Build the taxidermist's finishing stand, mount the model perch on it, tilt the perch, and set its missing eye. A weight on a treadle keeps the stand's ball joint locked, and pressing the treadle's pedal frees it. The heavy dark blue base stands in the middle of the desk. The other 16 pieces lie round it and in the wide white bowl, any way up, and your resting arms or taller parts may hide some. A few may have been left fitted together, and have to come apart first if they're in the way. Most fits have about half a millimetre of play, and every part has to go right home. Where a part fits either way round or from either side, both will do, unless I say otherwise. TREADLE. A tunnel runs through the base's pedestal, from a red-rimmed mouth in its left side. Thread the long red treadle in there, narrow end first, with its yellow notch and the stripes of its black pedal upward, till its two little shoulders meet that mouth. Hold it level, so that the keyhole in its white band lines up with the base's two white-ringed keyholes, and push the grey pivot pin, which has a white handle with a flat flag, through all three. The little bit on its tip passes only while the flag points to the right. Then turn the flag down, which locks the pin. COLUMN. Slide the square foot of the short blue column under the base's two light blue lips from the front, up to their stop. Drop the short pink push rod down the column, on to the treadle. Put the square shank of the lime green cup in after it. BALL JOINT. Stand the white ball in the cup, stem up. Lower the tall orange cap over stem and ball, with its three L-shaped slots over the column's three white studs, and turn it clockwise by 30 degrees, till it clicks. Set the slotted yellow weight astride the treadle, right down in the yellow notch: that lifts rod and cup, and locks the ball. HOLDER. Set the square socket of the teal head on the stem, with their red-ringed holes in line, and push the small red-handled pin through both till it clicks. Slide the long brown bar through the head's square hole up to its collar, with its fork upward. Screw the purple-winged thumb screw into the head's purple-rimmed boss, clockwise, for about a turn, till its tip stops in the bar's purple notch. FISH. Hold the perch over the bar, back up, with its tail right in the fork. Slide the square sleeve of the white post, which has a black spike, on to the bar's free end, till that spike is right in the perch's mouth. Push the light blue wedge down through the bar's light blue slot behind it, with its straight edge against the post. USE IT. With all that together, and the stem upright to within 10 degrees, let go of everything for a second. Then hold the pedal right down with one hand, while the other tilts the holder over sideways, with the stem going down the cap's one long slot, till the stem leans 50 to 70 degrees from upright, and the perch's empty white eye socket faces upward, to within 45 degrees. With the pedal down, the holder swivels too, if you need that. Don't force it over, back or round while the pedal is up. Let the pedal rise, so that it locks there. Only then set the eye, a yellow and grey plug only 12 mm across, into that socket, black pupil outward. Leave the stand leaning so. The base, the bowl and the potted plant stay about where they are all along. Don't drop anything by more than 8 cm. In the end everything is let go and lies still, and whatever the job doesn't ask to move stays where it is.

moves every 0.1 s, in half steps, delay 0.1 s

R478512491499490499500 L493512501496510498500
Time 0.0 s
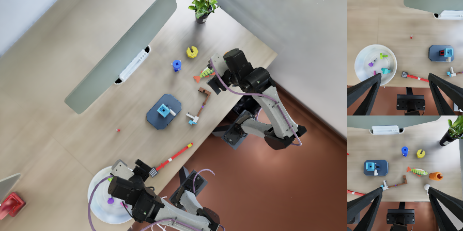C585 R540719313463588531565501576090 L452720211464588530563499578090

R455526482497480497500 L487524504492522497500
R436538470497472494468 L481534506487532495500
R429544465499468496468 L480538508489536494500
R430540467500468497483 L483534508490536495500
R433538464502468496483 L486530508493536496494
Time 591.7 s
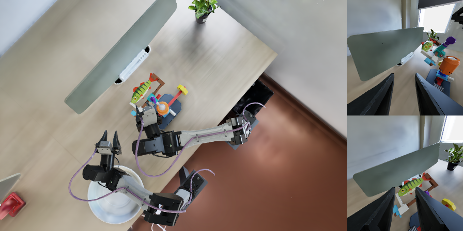C585 R464712280460523588591515538039 L426735252504515599600501496039

hold
hold
hold
hold
hold
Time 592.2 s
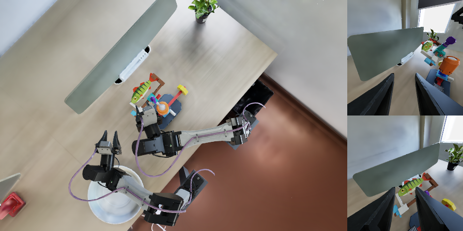C585 R463712280460523588591515538039 L426735252504515599600501496039

hold
hold
hold
hold
hold
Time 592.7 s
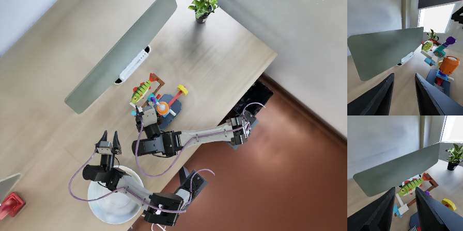C585 R463712280459523588591515538039 L426735252504515599600501496040

done
